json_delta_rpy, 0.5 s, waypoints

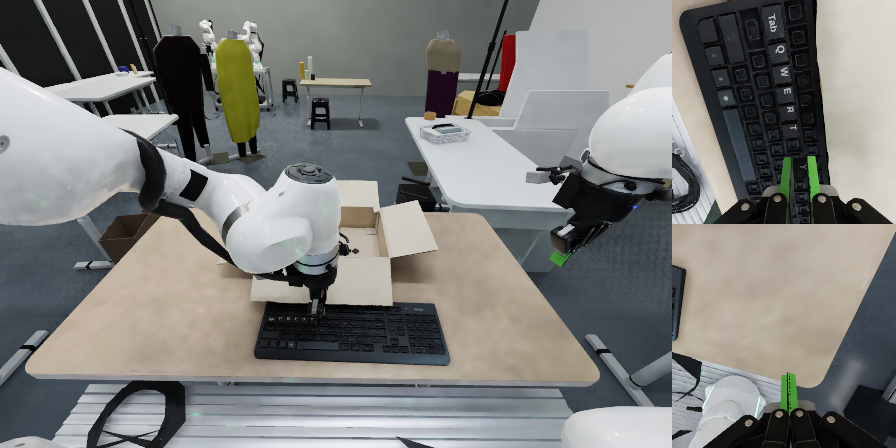R 314 -474 214, 0 0 -100, 34 -94 0, 0. L 295 6 67, 5 0 -100, 99 -11 5, 14. Camera -53 -23 574, 79 -1 -61, 0 -100 2

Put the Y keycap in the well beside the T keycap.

{"right": {"position": {"x": 0.0, "y": 0.2, "z": -0.1}, "rotation": {"roll": 0.1, "pitch": 0.0, "yaw": 0.0}}, "left": {"position": {"x": -3.5, "y": -1.1, "z": -21.7}, "rotation": {"roll": -0.3, "pitch": -0.6, "yaw": 3.0}, "grip": 0.00}}
